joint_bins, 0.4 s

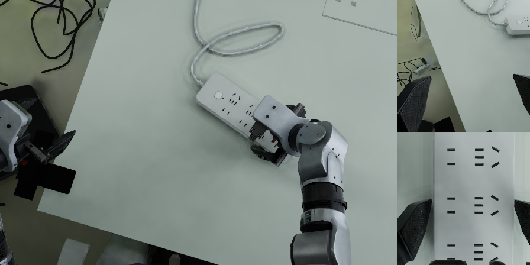R joints -53 -19 27 56 -12 14 55, 343 -79 18, 18 47 -86, 94 -34 1, 82. L joints 5 27 43 -28 4 50 -72, 233 272 154, 75 -33 -57, -38 -92 3, 82. Camera 140 -5 915, 18 5 -98, 29 -96 0

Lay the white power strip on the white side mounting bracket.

128 128 128 130 128 127 128 87 128 128 128 128 128 128 128 255
